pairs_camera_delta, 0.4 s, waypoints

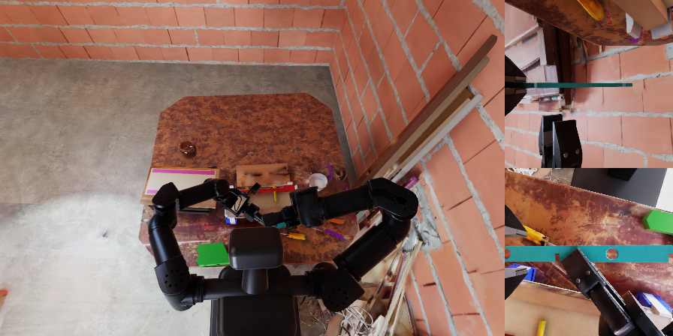R 145 230 1137, -10 40 91, -28 -89 36, 32. L 77 252 1179, 83 54 -15, 11 -40 -91, 6. Camera 1328, -1 -50 -87

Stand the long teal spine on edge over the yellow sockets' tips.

R: position x=+1 y=+0 z=+0 rotation rx=+0.1 ry=+0.0 rz=+0.0 grip=+2 | L: position x=-17 y=-33 z=+26 rotation rx=+25.3 ry=-0.7 rz=+5.4 grip=-6
